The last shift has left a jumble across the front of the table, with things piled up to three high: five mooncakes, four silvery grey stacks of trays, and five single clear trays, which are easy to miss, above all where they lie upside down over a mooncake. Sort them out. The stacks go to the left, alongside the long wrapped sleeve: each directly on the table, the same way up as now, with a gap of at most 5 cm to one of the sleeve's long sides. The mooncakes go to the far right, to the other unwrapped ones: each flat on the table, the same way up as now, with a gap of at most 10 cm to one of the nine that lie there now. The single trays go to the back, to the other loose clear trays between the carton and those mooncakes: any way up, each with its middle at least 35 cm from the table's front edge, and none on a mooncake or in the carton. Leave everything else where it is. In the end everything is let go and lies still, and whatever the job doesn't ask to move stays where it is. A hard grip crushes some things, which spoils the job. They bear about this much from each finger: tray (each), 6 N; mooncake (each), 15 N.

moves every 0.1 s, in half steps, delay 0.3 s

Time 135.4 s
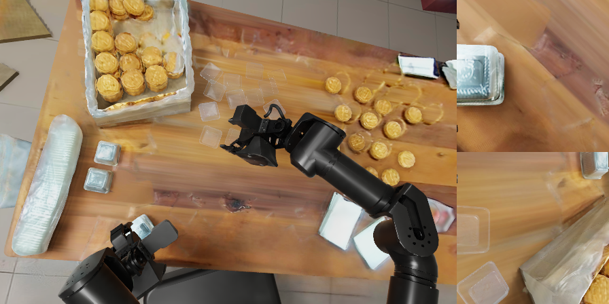C574 R542715310440578520532500595077e625643238 L483719235507596525561516422082e444624164

L499524506500500500495
L498510500500500500495
L498502500500500500495
L500502500500500500495
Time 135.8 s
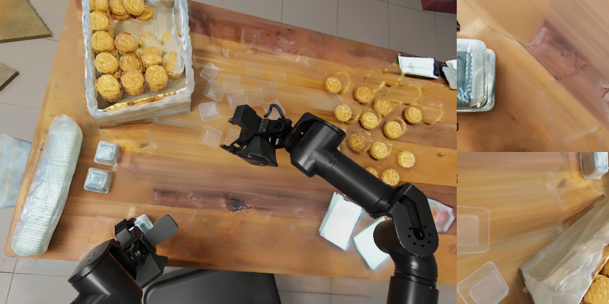C574 R542715310440578520532500595077e625643238 L484728237507597525561516422078e445629167

L500502500500500500495
L500502500500500500495
L500502498500500500495
L500502500500500500495
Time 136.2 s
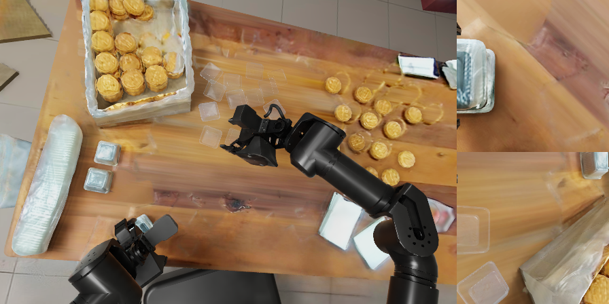C574 R542715310440578520532500595077e625643238 L483729237507596525561516422071e445629167

L500502500498500500495
L500500500500500500495
L498500500500498500495
L500500498500500500495
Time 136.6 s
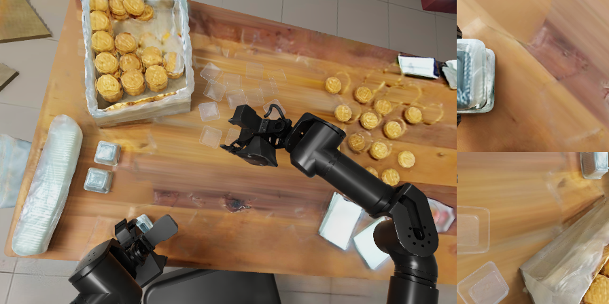C574 R542715310440578520532500595077e625643238 L484729237507597525561515422065e445629167

L502500500500500500495
L500500500500500500495
L500500500500500500495
L500500500500500500495
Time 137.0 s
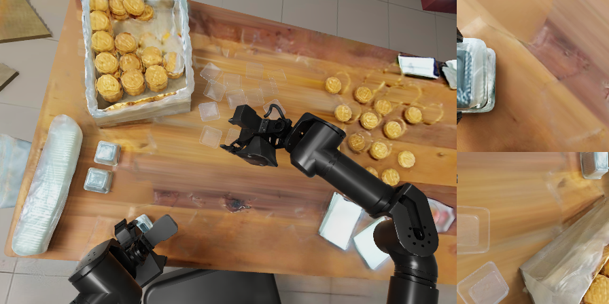C574 R542715310440578520532500595077e625643238 L483729237507597525561516423060e445629167

L500500500500500500495
L500500500500500500495
L500480500500500500508
L500460500
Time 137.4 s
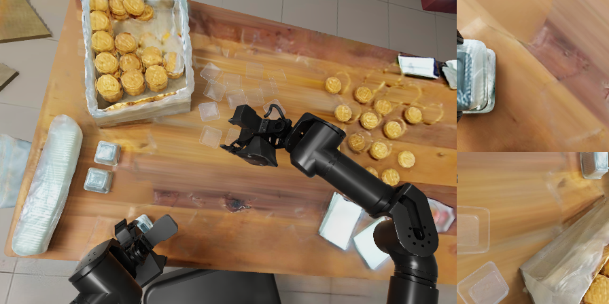C574 R542715310440578520532500595077e625643238 L483729237507597525561516423057e445629167

L493436507
L484426510
L473426518
L467432522
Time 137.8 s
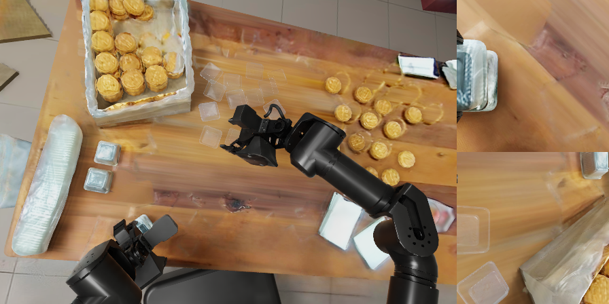C574 R542715310440578520532500595077e625643238 L483724237507597524561515422057e445626166

L476460515
L487486506
hold
hold
